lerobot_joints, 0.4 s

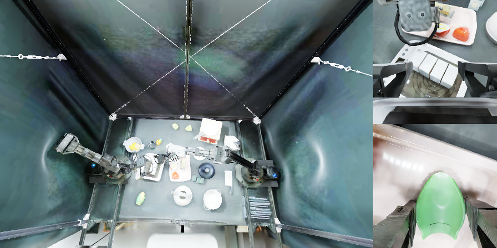R joints -11 48 -37 -2 80 -35, 105 63 18, 3 -6 -100, 90 43 1, 32. L joints -21 -45 71 55 33 -79, 9 225 114, 20 -72 -67, -96 -29 3, 65. Camera -218 7 1238, 44 -1 -90, 2 -100 2
{"right_j1.pos": -10.9, "right_j2.pos": 48.2, "right_j3.pos": -36.7, "right_j4.pos": -2.2, "right_j5.pos": 80.2, "right_j6.pos": -34.8, "right_grip.pos": 49, "left_j1.pos": -20.8, "left_j2.pos": -44.7, "left_j3.pos": 70.7, "left_j4.pos": 55.3, "left_j5.pos": 32.7, "left_j6.pos": -79.1, "left_grip.pos": 100}

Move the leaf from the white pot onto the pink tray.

{"right_j1.pos": -10.9, "right_j2.pos": 48.2, "right_j3.pos": -36.6, "right_j4.pos": -2.2, "right_j5.pos": 80.1, "right_j6.pos": -34.7, "right_grip.pos": 72, "left_j1.pos": -20.8, "left_j2.pos": -44.7, "left_j3.pos": 70.6, "left_j4.pos": 55.3, "left_j5.pos": 32.7, "left_j6.pos": -79.1, "left_grip.pos": 100}
